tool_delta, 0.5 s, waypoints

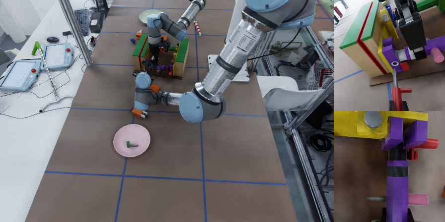R -81 962 1054, 1 98 -21, -21 -20 -96, 31. L -157 957 952, -12 65 75, 91 38 -19, 16. Camera 1026, 0 82 58, 100 0 0

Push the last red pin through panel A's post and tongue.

R500500500500500500469 L504500503498502502484
